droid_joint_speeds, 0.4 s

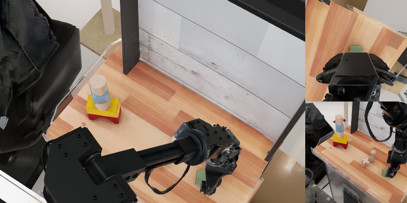R joints -21 17 27 1 47 43, 277 -120 42, 0 -1 -100, -92 -40 0, 55. Camera 13 -169 869, 36 23 -90, 54 -84 0

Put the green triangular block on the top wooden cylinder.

[0.00, 0.01, 0.01, 0.00, -0.01, 0.00, 0.00]
